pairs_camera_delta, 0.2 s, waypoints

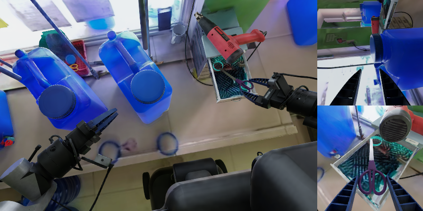R 365 -76 774, -62 -36 70, 63 -75 17, 58. L -142 23 584, 70 -64 33, -12 34 93, 37. Camera 1022, 0 -23 -97

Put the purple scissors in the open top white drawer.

R: position x=-3 y=-3 z=+7 rotation rx=+0.6 ry=+0.3 rz=+0.0 grip=+12 | L: position x=+0 y=+0 z=+0 rotation rx=-0.1 ry=+0.0 rz=+0.0 grip=+1
